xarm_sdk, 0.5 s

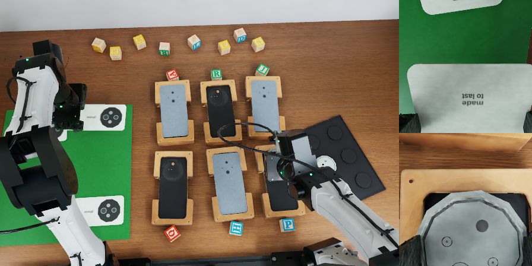R 268 -192 57, 49 3 -87, 4 -100 -1, 53. L 403 336 89, 4 -1 -100, 100 -2 4, 73. Camera 17 32 916, 36 -2 -93, -4 -100 0
right.set_servo_cartesian([268.3, -192.4, 57.1, -179.3, -29.5, 1.8])
right.set_gripper_position(444)
left.set_servo_cartesian([402.9, 335.5, 88.6, 177.8, 0.6, 88.7])
left.set_gripper_position(618)

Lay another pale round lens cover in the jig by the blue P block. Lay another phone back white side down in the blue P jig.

right.set_servo_cartesian([260.5, -194.5, 38.4, -180.5, -25.0, 2.3])
right.set_gripper_position(353)
left.set_servo_cartesian([454.1, 258.9, 130.9, 153.6, -3.2, 54.4])
left.set_gripper_position(523)
